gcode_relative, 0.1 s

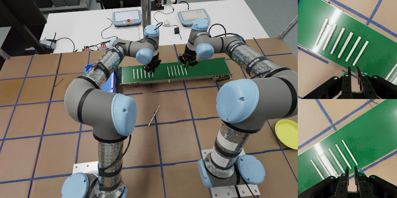R 644 -246 148, 0 0 -100, -50 -87 0, 15. L 637 -13 138, 0 1 -100, 50 -86 -1, 16. Camera 9 54 946, 46 -3 -89, -10 -100 -2

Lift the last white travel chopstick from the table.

T1 G91 G1 X-5.7 Y2.0 Z5.5 A0.0 B0.0 C-4.2 S14.5
T2 G91 G1 X-6.7 Y0.8 Z4.4 A-0.1 B-0.1 C4.2 S16.1
